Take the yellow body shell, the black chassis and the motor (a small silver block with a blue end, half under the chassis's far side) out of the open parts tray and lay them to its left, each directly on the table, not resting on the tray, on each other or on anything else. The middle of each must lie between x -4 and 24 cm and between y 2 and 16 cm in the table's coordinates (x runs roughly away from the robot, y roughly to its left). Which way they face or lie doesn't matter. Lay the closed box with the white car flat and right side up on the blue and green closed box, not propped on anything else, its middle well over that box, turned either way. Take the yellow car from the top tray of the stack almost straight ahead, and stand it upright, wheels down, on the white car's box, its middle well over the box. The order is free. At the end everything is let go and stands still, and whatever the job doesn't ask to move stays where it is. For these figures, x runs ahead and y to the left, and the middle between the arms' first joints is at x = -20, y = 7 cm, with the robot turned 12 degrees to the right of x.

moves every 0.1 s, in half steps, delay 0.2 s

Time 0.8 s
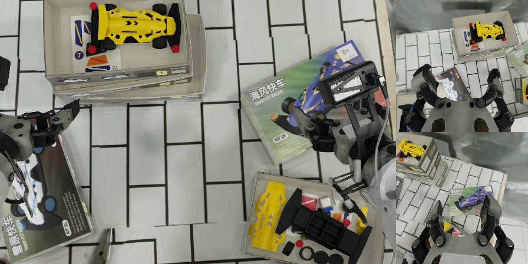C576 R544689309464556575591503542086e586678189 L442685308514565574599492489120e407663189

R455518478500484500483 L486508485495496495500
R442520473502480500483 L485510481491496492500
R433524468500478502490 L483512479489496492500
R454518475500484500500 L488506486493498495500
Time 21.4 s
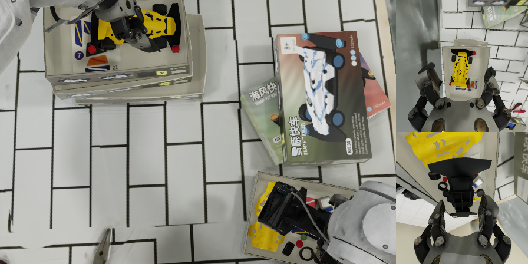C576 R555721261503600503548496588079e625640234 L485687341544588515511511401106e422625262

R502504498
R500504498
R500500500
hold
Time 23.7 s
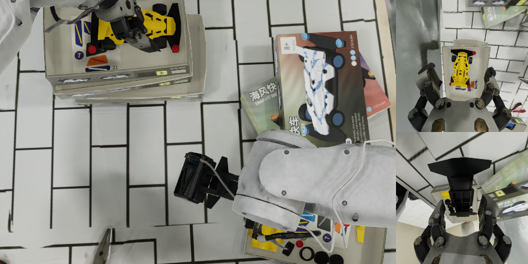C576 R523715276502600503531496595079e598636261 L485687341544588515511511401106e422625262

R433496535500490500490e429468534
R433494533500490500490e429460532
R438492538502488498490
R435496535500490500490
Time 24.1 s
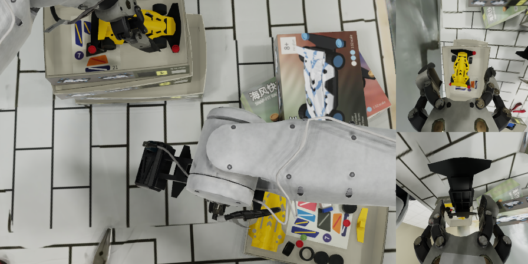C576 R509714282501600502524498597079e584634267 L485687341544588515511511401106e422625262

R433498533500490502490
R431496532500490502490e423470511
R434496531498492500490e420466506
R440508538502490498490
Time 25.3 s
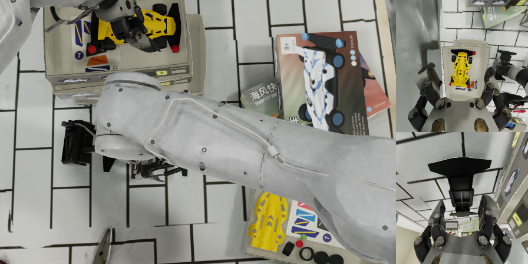C576 R480728296500600502508498600079e546634264 L485687341544588515511511401106e422625262

R500532498
R500518498498500500523
R502508498498500500523
R500502498500500500519
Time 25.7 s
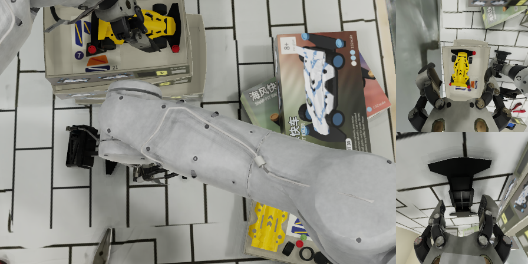C576 R480735296500600502508498600080e543638262 L485687341544588515511511401106e422625262

hold
hold
hold
hold
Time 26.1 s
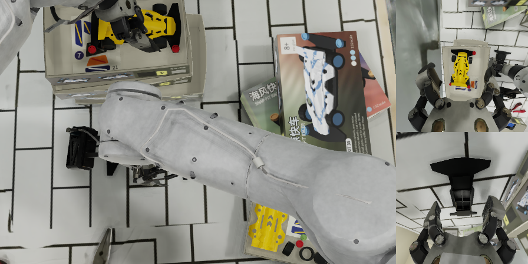C576 R480735296500600501508499600100e543638262 L485687341544588515511511401106e422625262

R502474500
R504448499
R517434497497512493500
R532436491495524485500
R539442489493528482500
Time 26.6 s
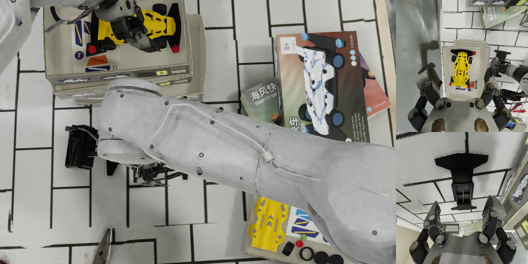C576 R482729295502600501510499600100e546635264 L485687341544588515511511401106e422625262

R541444487491530480500
R543446487491532480500
R541446485493530482500
R545450486493530482500e507440518
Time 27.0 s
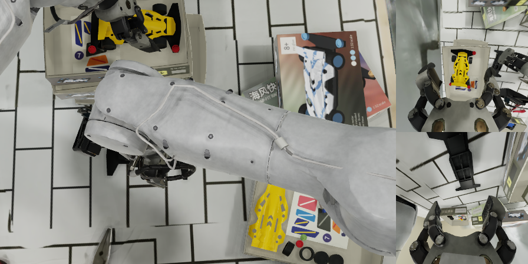C576 R490718292516599493531502595100e549630267 L485687341544588515511511401106e422625262

R551454487494530479500e499422516
R558462496501530482500
R556468492504530487500
R560478482505534493500
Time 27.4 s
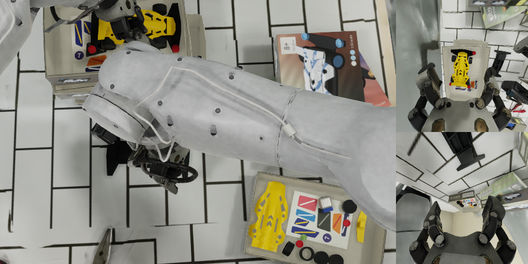C576 R500709287525595482553502585100e551620270 L485687341544588515511511401106e422625262

R560484480511536498500e571454515
R561490478510534500500e576452509
R568492482513532498500
R567498479510534500500
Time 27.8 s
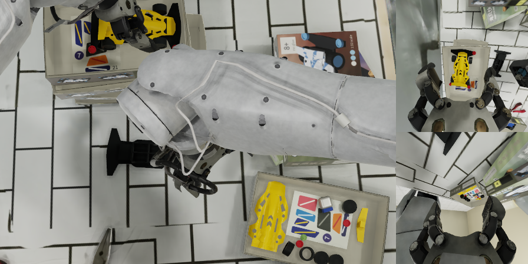C576 R511705283524595481574495567100e564613272 L485687341544588515511511401106e422625262

R563500477510536500500
R559504476510536500500e573484491
R558506474510534502500e572490486
R563510479519526505486
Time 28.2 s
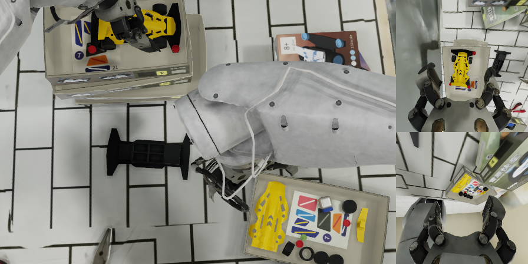C576 R525706279520597483589489545100e580609272 L485687341544588515511511401106e422625262

R561516478526518513486
R571518480534514512477
R571522476534514512484e571470468
R564526473530514512476
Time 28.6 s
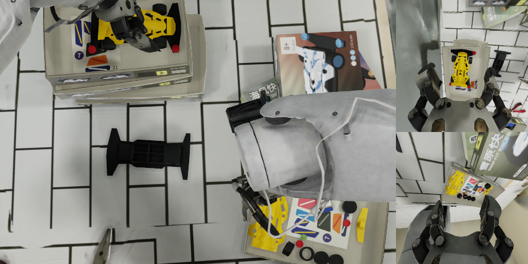C576 R536709276511599496596491527085e593603268 L485687341544588515511511401106e422625262

R555524475525514510483
R537520476515510509491
R529518477511508506485
R525514486513506506486e521502485
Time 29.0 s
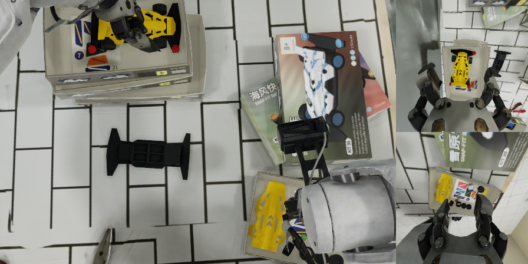C576 R547713273503598518599494515058e607602262 L485687341544588515511511401106e422625262

R524514482509506506491e512492490
R522510490509506504500
R516508493508504503500
R510508492e493486505
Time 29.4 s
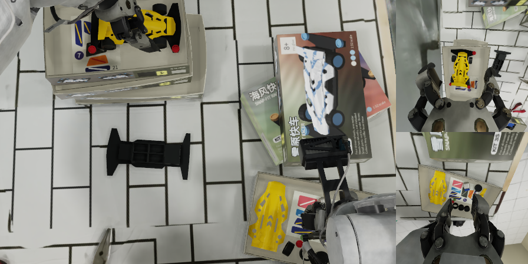C576 R552716271500596527599497510044e612604258 L485687341544588515511511401106e422625262

R507506493504502503494e484478509
R512502500508502503494
R513506494506504503500
R513506496506504503500e491490505
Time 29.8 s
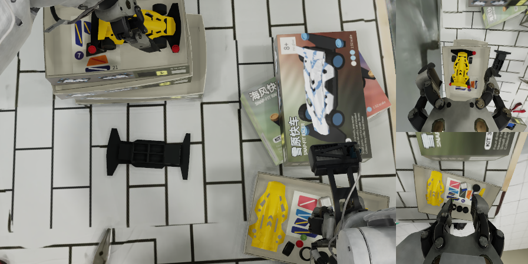C576 R555717269498595531600499508040e612603258 L485687341544588515511511401106e422625262

R505504495e484486509
R504500499
hold
hold
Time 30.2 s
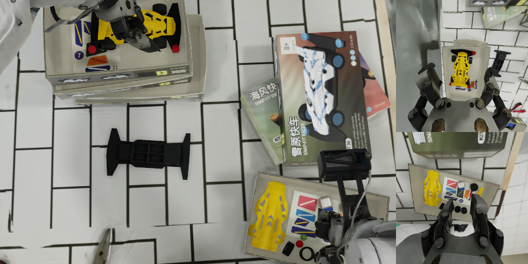C576 R557718268498594533600500506039e612602258 L485687341544588515511511401106e422625262

hold
R499516506
R498532512
R499552516
R499562518e461534528
R500554514500502500500e463528524
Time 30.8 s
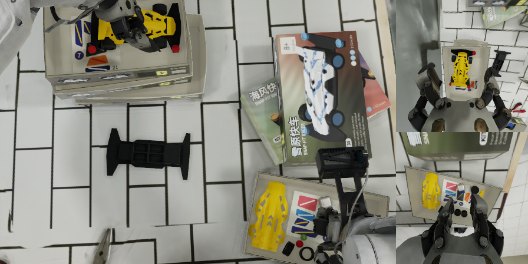C576 R556723270497594534600501506039e610604260 L485687341544588515511511401106e422625262

R502540511
R501526504
R499516504
R500508502500500500461
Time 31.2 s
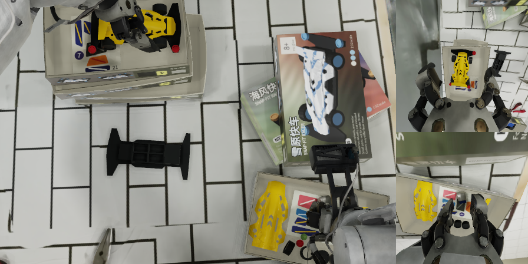C576 R556732273497594534600501505039e605609264 L485687341544588515511511401106e422625262

R498502502500500500461
R498500500500500500476
R498502500500500500482
R500502500500500500482
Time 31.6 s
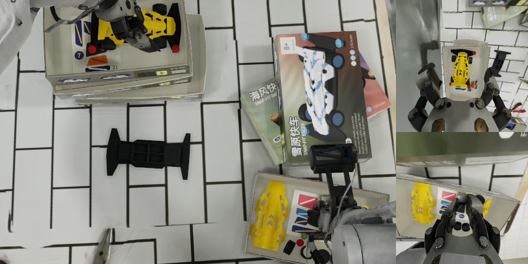C576 R556733274498594534600501505018e604610264 L485687341544588515511511401106e422625262

R500502500500500500482
R501486494
R500470490
R501450484
R501436482e512448490
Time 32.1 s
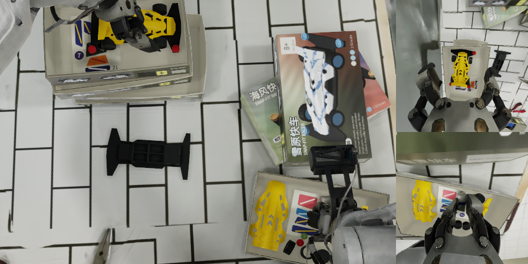C576 R556732272498594534600501506018e605609264 L485687341544588515511511401106e422625262

R501444482e506450491
R500454488
R501476494
R502492502
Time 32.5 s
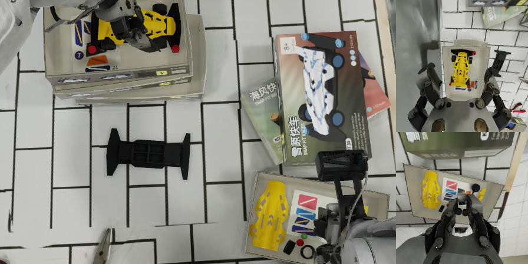C576 R556721268498594534600501505018e607601262 L485687341544588515511511401106e422625262

R502498502
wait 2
R477498504499500504490
R454496506499500508490
R436496507500500512490
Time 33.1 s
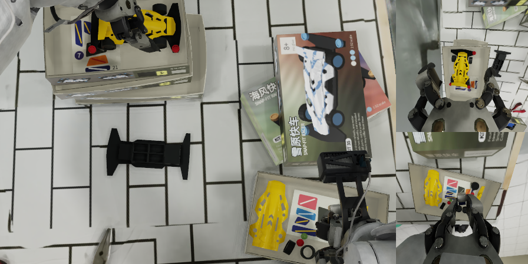C576 R556719268497594534600501505018e607599261 L485687341544588515511511401106e422625262

R428496505500500512490
R426494505498500512490e464510522
R426496505500498514490e462508520
R426496507500498514490
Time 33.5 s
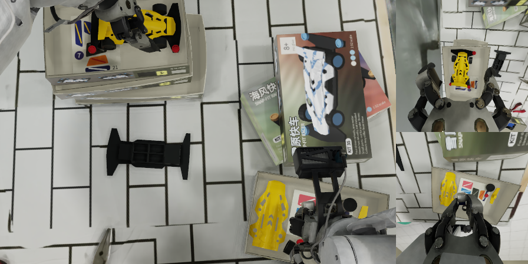C576 R543717269490594533600508505018e603602264 L485687341544588515511511401106e422625262

R426498505498500512490
R424500507501496506490
R424502507500492500490
R424502505500492498490
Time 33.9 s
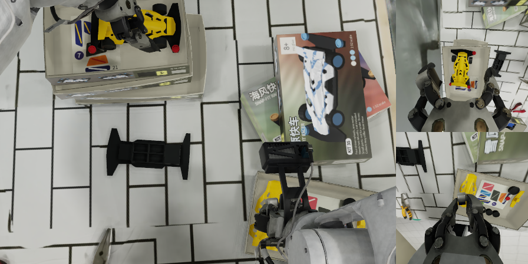C576 R529717271483593533598517506018e595604268 L485687341544588515511511401106e422625262

R424502507500492498490
R424504505500492498490
R424504507500492498490e419500512
R424506505501492496490e413494509
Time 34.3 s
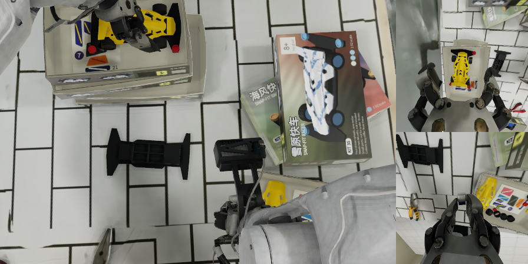C576 R514717272482593532598515511018e583607272 L485687341544588515511511401106e422625262

R425504509503492496490
R425502509500492498490
R426508505499492496490
R424510507501490496490e415494489
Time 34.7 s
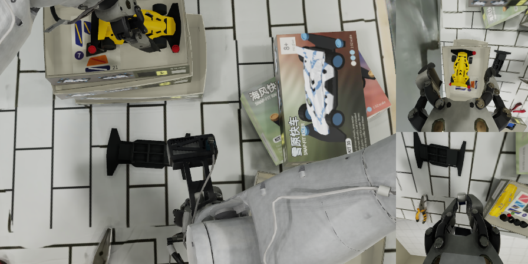C576 R499718274483593532598512517018e567608273 L485687341544588515511511401106e422625262

R424510505500490498490e415494485
R439528510503494492490
R451548512506498489490
R464550500502498488490
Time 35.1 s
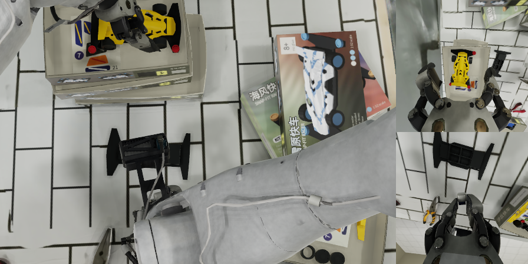C576 R484720275484594531597509523018e552609271 L485687341544588515511511401106e422625262

R478544496501498492490
R488542500501500494490
R496540497
R498532498
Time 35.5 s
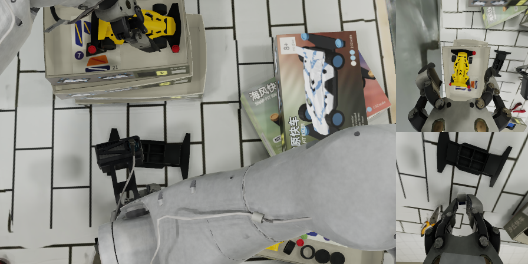C576 R478729276490594533597502524018e541615267 L485687341544588515511511401106e422625262

R500518498500500500519
R498506498500500500519
R496502499500500500515
hold
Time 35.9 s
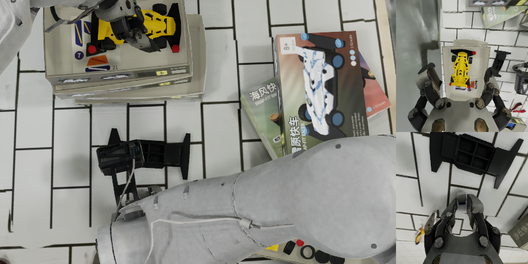C576 R478734276492594533597500524027e539619266 L485687341544588515511511401106e422625262

hold
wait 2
R500476498
R502450498
R526424505502508500500
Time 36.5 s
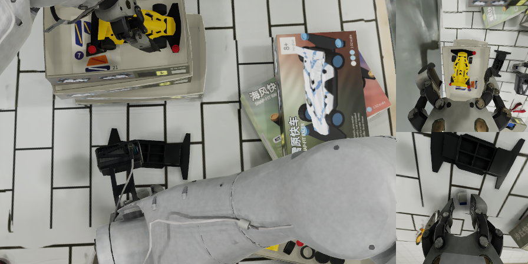C576 R478734275492594533597500523036e540618266 L485687341544588515511511401106e422625262

R554414507504518501500
R564432505504518501506
R563454501502516500506
R563466499502516500500e530446505
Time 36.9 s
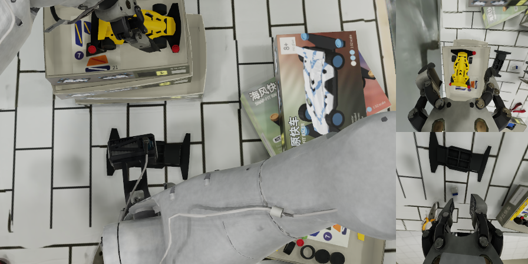C576 R485720275495594534599500515037e547610269 L485687341544588515511511401106e422625262

R564480503502514500520e522448502
R574492509505512497520
R578500506503514496512
R547500500500508500500
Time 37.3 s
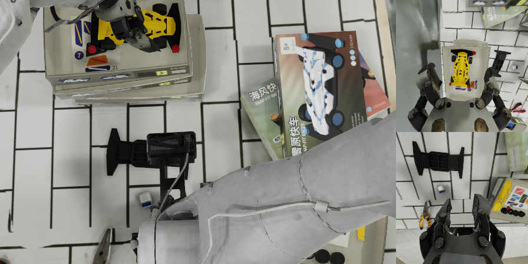C576 R498715275499593536600499505054e554602271 L485687341544588515511511401106e422625262

R544502502502508500518
R559506502504512501518e520482500
R577510500502514498511e530484501
R548502503502506498500
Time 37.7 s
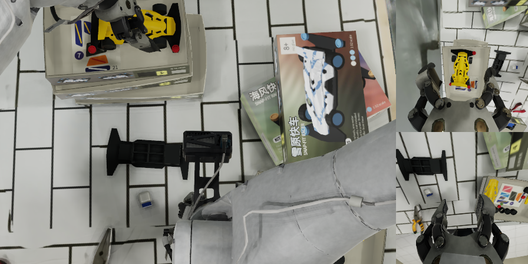C576 R510716275502593537600499497072e560600272 L485687341544588515511511401106e422625262

R546504502500508498518
R558506504502512500518
R577510503502514498511
R547504500500508498500
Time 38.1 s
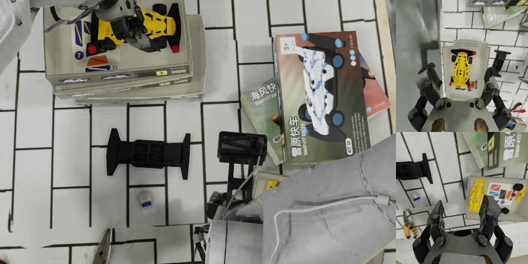C576 R521717275505593537600498490090e565598272 L485687341544588515511511401106e422625262

R538502501500506500517
R542504503502508500517
R549506501502510498510
R536502500502508500500e533506498
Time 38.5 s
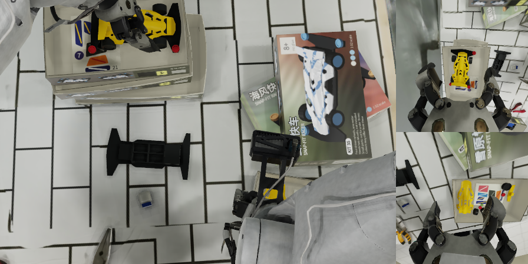C576 R532719275508592537599498484107e572598272 L485687341544588515511511401106e422625262

R528502501e531506497
R520504500
R517504497500504500508
R515502497500504500508
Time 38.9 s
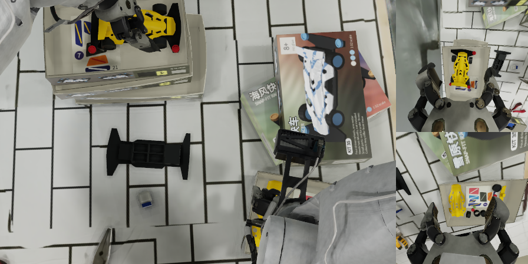C576 R539720276510592538598498480112e577599272 L485687341544588515511511401106e422625262

R514502499500504500505
R514502500
R514500500
R514500500500504500500
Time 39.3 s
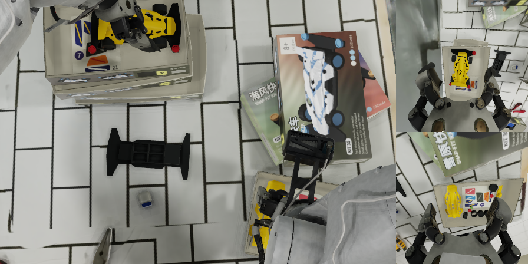C576 R542720276511592538597497478119e579599272 L485687341544588515511511401106e422625262

R508500501
hold
hold
hold
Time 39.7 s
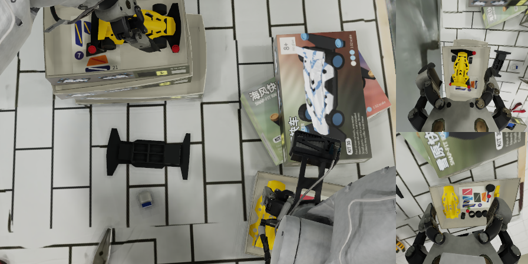C576 R544721275512592537597497476119e580600271 L485687341544588515511511401106e422625262

R501514514502498500500
R504530525
R505544515
R501544504
R501538496
R498530498
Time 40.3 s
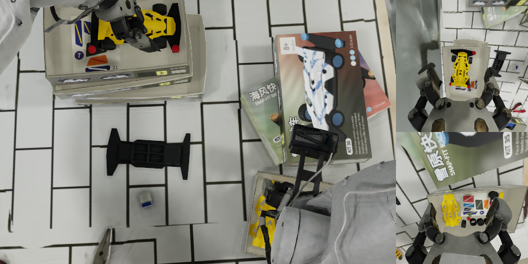C576 R545726279511591539597498477119e580603272 L485687341544588515511511401106e422625262

R498524498
R498520498
R498518498
R498518498
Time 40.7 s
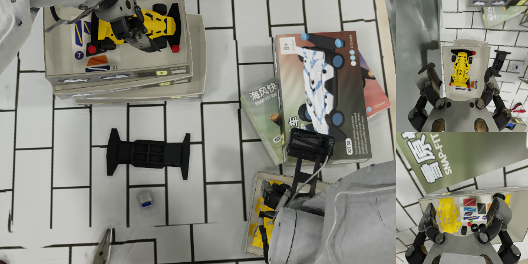C576 R545732279511592539597498477119e578608272 L485687341544588515511511401106e422625262

R498516498e506518499
R498516498e506518499
R498512498
R498506498
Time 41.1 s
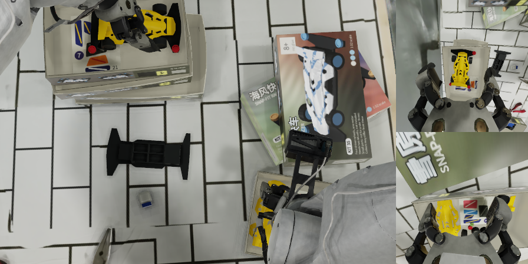C576 R545735279511592538597498477119e578611272 L485687341544588515511511401106e422625262

hold
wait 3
R502498498500500500493
R507498497500500500493
R511498498498500500489
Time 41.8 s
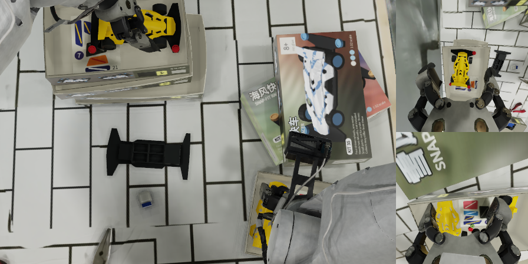C576 R545736279511592538597498477119e578612272 L485687341544588515511511401106e422625262

R513498498498500500492
R492498476500500498495
R470500454
R465500459498500502485
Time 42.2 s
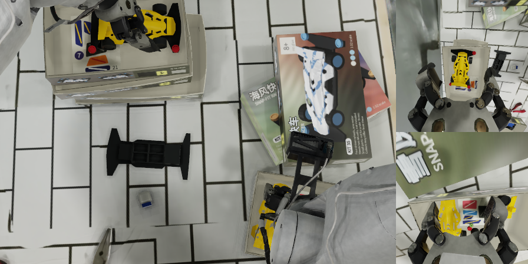C576 R545736279511591539597498477108e579612272 L485687341544588515511511401106e422625262

R479498482497502504485
R491498496498502502477
R491500496498502502483
R491500496500502502477
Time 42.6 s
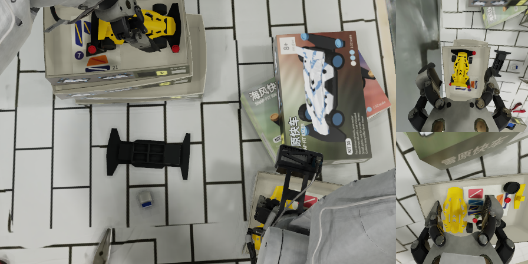C576 R540735274511591539597499476092e576614273 L485687341544588515511511401106e422625262

R491500496500502502483
R492502497500502502460
R495502495498500502460
R495504495498500502460
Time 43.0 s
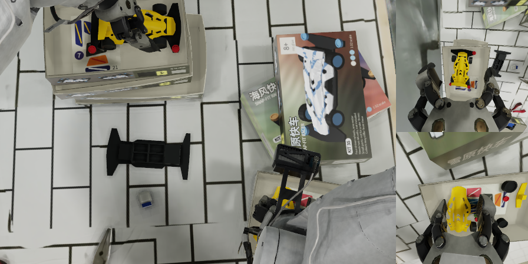C576 R539734274511591539597499475064e576614273 L485687341544588515511511401106e422625262

R495504495498500502460e508506499
R497504493498500502460e508506499
R497504493498500502460
R495490491
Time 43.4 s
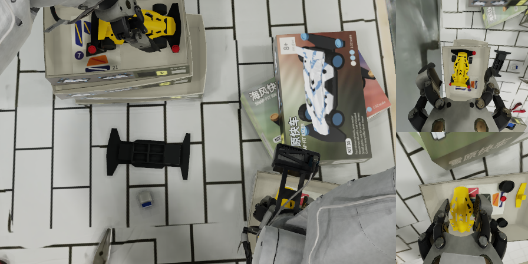C576 R539734274511591539597499475057e576615272 L485687341544588515511511401106e422625262

R495478491
R497454493
R500440502
R497418504
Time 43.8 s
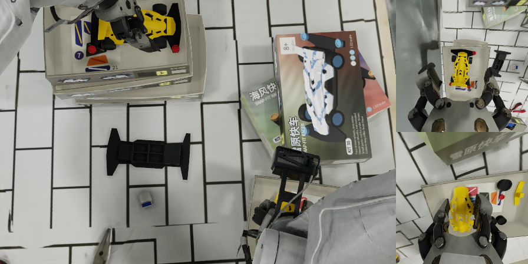C576 R538732272510592538597499476057e577612272 L485687341544588515511511401106e422625262

R498400502
R497434506e530456491
R499478508e519490495
R502500502
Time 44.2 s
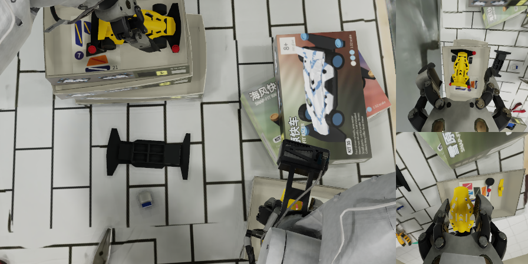C576 R538716272510592538597499475057e581602272 L485687341544588515511511401106e422625262

R500502500
R500500500
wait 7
R477502494500496500490
R453502490500492500490
R434504484500488500490
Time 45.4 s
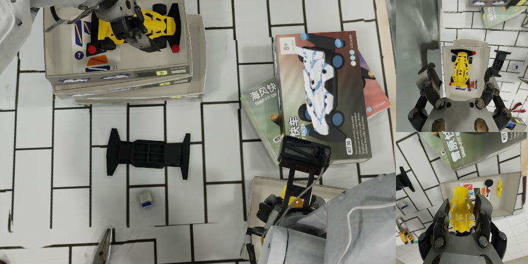C576 R537715272510592538597499476056e582601271 L485687341544588515511511401106e422625262

R428504483500486500490
R426504483500486502490
R453502490502492502490
R455502490502492500490
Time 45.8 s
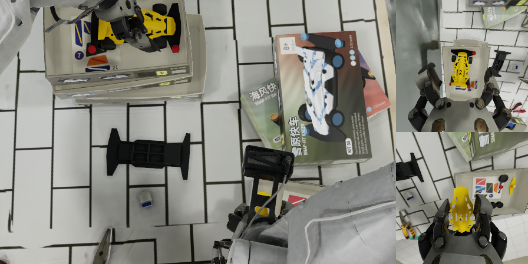C576 R525715269507592539599499484056e572604273 L485687341544588515511511401106e422625262

R440504485500490500490
R424504482500486502490
R451504487500490500490
R453508488500490500490
